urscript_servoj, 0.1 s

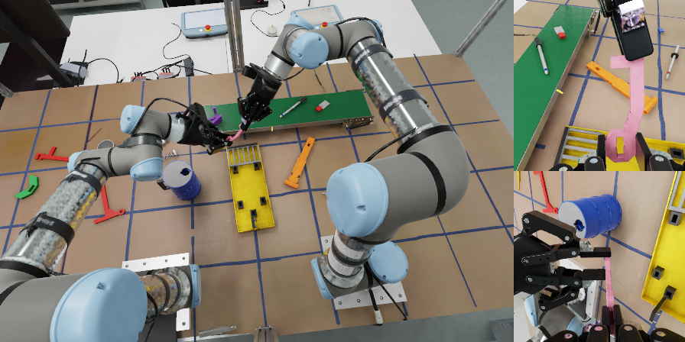R joints 97 -76 79 -66 -52 -19, 442 -12 332, -45 53 -72, 14 -75 -65, 6. L joints -91 -84 -124 -52 44 71, 437 52 271, 13 -74 -66, -97 -22 6, 29. Camera -36 -11 1019, 42 -3 -91, -11 -99 -2
servoj([1.6973, -1.3220, 1.3762, -1.1435, -0.9077, -0.3344]) # right
rq_move(237) # right
servoj([-1.5800, -1.4584, -2.1563, -0.9046, 0.7702, 1.2460]) # left
rq_move(172) # left

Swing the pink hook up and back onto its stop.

rq_move(254) # right
rq_move(241) # left
